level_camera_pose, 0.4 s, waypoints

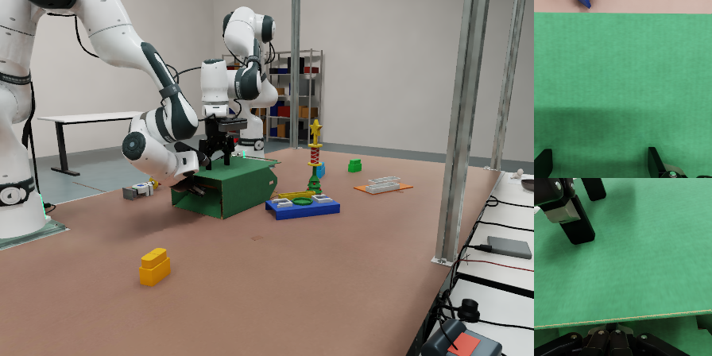R -215 340 1175, 32 56 76, 80 27 -54, 0. L -168 273 1255, 1 100 0, -58 1 -81, 89. Camera 397, 0 24 97, 100 0 0
R446585544532556576580527446000 L458568564501600500442501419089

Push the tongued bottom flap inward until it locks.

R440585533533557576580526446000 L458575564500600501442501419089
